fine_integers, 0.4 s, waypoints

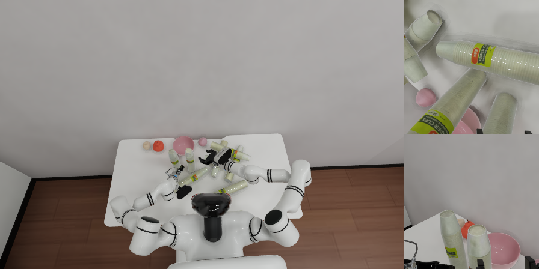R 430 11 282, 59 65 -49, 72 -69 -4, 59. L 408 177 139, 64 -6 -76, -43 80 -42, 59. Camera -124 31 1406, 52 -1 -85, -5 -100 -2
43028,1105,28216,-22069,-9205,-12749,5891,40786,17712,13878,-7587,23520,-3537,5907

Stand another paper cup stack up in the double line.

43087,913,28294,-22159,-9084,-12684,6000,39979,16346,13287,-11462,23595,-3492,5999
